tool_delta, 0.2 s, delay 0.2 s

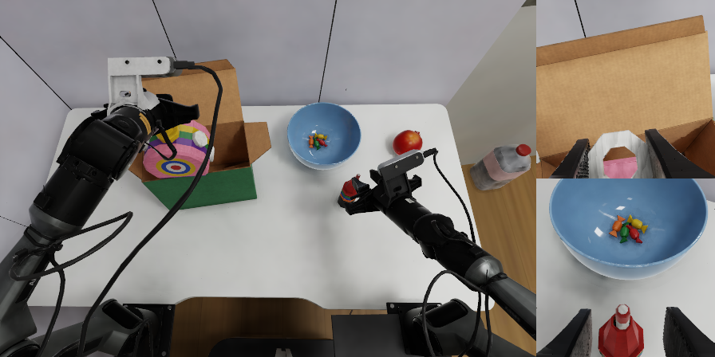R 190 674 294, -29 60 74, 93 -1 37, 41. L -210 471 358, -2 63 77, 100 -2 4, 31. Camera 862, -3 91 41, 100 4 0

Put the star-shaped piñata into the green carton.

R500500500500500500501 L514490513507501496469
